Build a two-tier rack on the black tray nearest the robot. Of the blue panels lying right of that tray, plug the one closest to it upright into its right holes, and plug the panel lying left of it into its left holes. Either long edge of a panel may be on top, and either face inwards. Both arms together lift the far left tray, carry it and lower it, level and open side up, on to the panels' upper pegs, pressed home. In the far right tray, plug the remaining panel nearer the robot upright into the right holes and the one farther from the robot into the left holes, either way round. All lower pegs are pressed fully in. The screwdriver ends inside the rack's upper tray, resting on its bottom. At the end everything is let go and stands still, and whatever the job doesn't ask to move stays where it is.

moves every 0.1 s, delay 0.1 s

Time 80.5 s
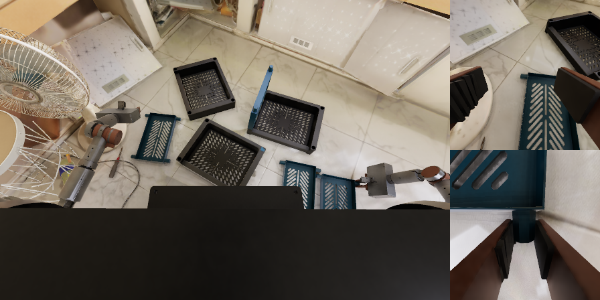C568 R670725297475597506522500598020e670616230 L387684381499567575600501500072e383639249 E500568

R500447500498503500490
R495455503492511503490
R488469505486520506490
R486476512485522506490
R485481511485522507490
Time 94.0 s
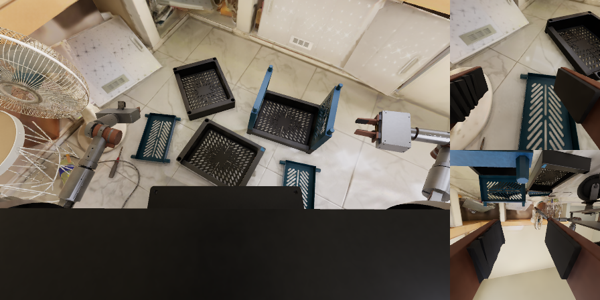C568 R630653339409524532467500406044e649631254 L387684381499567575600501500072e383639250 E500568

B499503494
B497506488
B496509483
B495511481
B495512479
B495512479
B496512478
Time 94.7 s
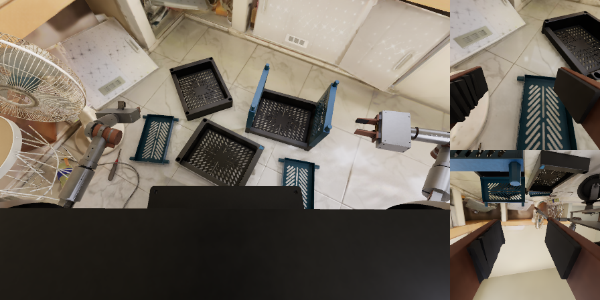C569 R628653333409524533466500406044e647632249 L385685376499567575600501500072e380639244 E500568

B496512478
B496512478
B495512478
B495512478
B495512478
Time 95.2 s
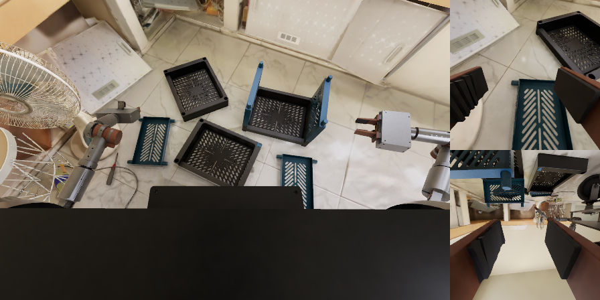C568 R625655338409524533466500406044e644634254 L383687382499567575600501500072e377641250 E500568

B495513479
B495513479
B495513479
B495512479
B495512478
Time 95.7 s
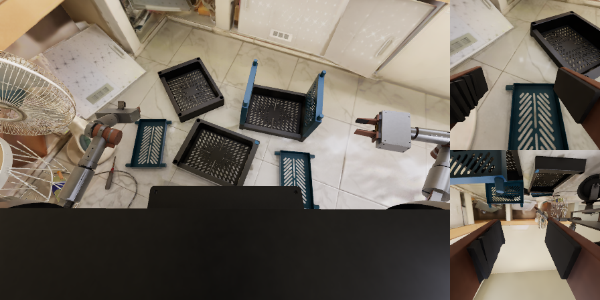C568 R627656334409524532466500406044e646635250 L384688376499567575600501500072e380642244 E500568

B495512478
B495512478
B495512478
B495512478
B495512478
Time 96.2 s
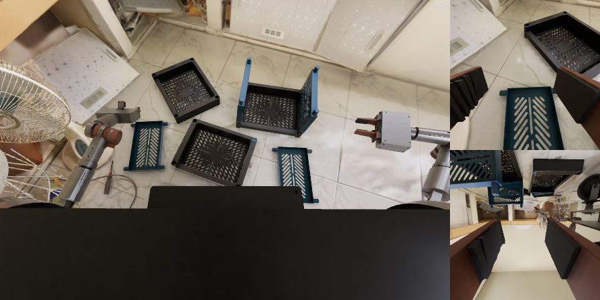C568 R627655336409524533466500406044e646634252 L385687380499567575600501500072e380641248 E500568

B495512479
B495512479
B495512479
B495513478
B495513478
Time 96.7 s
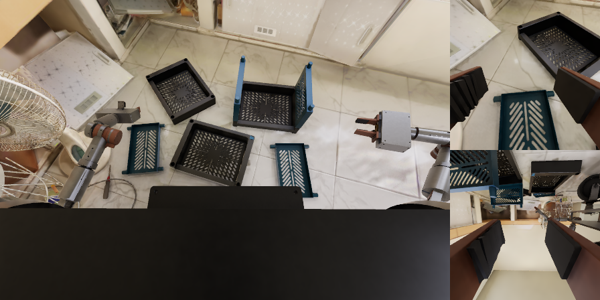C567 R628660338409524533466500406044e647639254 L386692381499567575600501500072e381646249 E500568

B495513478
B495512478
B495512478
B495512478
B495512479
